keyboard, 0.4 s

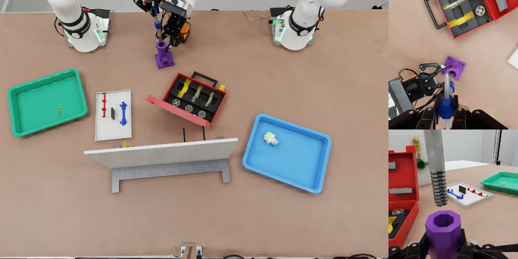R -162 953 738, -47 29 -83, -87 0 49, 45. L -161 727 732, 0 100 0, -77 1 -64, 21. Camera 1043, -1 94 33, 100 1 0

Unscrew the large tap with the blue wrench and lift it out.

R> z25 L> d37 s33 i8 e14 j2 x21
